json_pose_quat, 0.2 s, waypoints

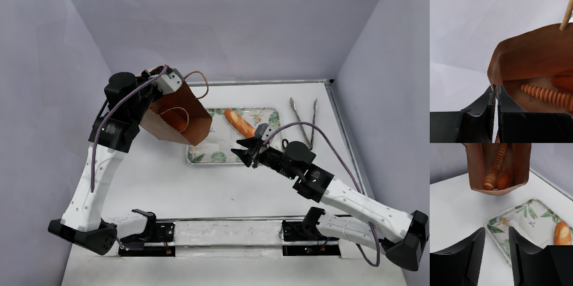R 209 -27 306, 55 83 -4, 83 -55 7, 31. L 367 239 450, 97 -19 -18, -26 -56 -79, 3. Camera -162 32 969, 50 1 -87, -1 -100 -2
{"right": {"position": [0.209, -0.027, 0.306], "rotation": [0.307, -0.622, -0.364, -0.622], "gripper": 0.031}, "left": {"position": [0.367, 0.239, 0.450], "rotation": [0.232, -0.650, 0.410, -0.596], "gripper": 0.003}}

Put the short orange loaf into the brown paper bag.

{"right": {"gripper": 0.030}, "left": {"position": [0.389, 0.267, 0.437], "rotation": [0.158, -0.695, 0.390, -0.583], "gripper": 0.000}}
